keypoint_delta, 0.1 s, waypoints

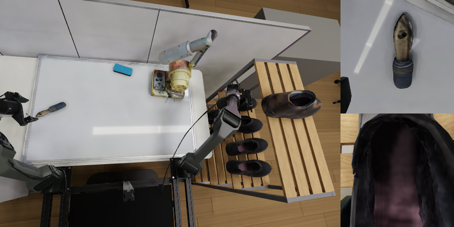R 652 960 421, 55 83 8, 8 4 -100, 75. L -442 951 269, 31 92 21, -54 -1 84, 95. Camera 1057, 23 93 30, 97 -24 0

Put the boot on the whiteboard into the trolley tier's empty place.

R505515494508500451501493532 L500500499504499497499498504
